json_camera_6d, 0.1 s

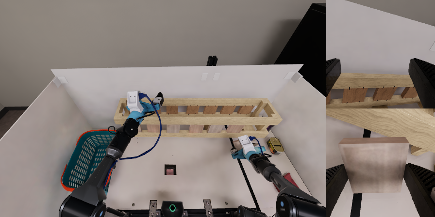R 475 233 830, 22 -3 97, 91 -35 -22, 77. L -65 -64 697, 29 -64 71, 92 -1 -38, 94. Camera 1009, -2 -67 -74
{"right": {"position": [0.475, 0.233, 0.830], "rotation": [-0.345, -0.937, 0.050, 0.911, -0.348, -0.220], "gripper": 0.077}, "left": {"position": [-0.065, -0.064, 0.697], "rotation": [-0.248, -0.771, -0.587, 0.924, -0.006, -0.382], "gripper": 0.094}}

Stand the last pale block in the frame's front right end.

{"right": {"position": [0.502, 0.210, 0.816], "rotation": [-0.257, -0.956, -0.142, 0.944, -0.217, -0.249], "gripper": 0.037}, "left": {"position": [-0.066, -0.064, 0.697], "rotation": [-0.247, -0.771, -0.587, 0.924, -0.006, -0.382], "gripper": 0.095}}
